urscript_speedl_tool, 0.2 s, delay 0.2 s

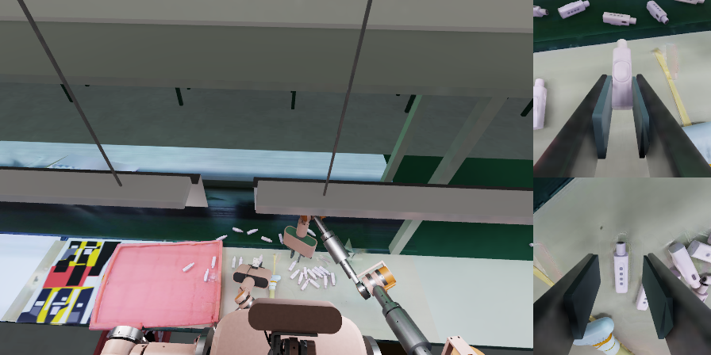R 142 1189 634, -5 99 -9, 82 -1 -57, 29. L -27 1179 592, 19 65 74, 97 -2 -23, 13. Camera 1242, 0 72 69, 100 -1 0

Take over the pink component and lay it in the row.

speedl(in_tool([0.000, 0.000, 0.000, 0.00, 0.00, 0.00]), a=5) # right
rq_move(159) # right
speedl(in_tool([-0.062, -0.063, 0.062, 0.15, 0.02, -0.17]), a=5) # left
rq_move(255) # left
